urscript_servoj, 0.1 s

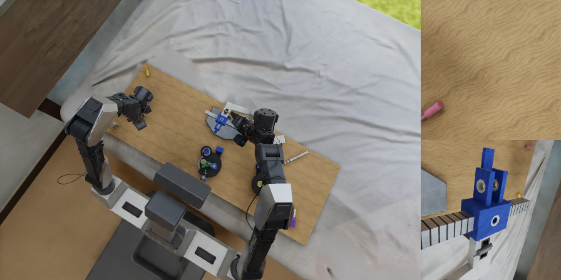R joints 31 115 -110 26 18 -147, 456 -20 341, 37 69 -62, -17 71 69, 34. L joints 1 99 -55 29 10 29, 284 366 173, 0 18 -98, -48 -86 -16, 31. Camera 148 -81 1229, 20 11 -97, 49 -87 0
servoj([0.5419, 2.0033, -1.9276, 0.4480, 0.3144, -2.5575]) # right
rq_move(165) # right
servoj([0.0210, 1.7229, -0.9652, 0.5072, 0.1766, 0.5136]) # left
rq_move(172) # left

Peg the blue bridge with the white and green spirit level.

rq_move(169) # right
servoj([0.2929, 1.8089, -0.8932, 0.3889, 0.0542, 0.7520]) # left
rq_move(173) # left
